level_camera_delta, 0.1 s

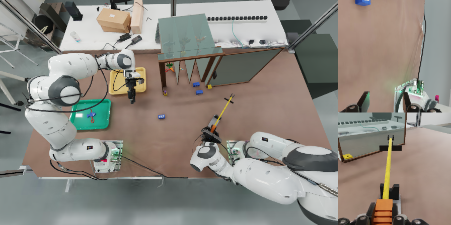R 313 939 195, 50 42 75, 83 -1 -55, 23. L -287 885 383, 2 59 -81, 6 -81 -59, 47. Camera 1051, -1 95 32, 100 2 0

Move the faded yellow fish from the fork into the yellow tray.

R517463472496495503477 L506502501495502485501
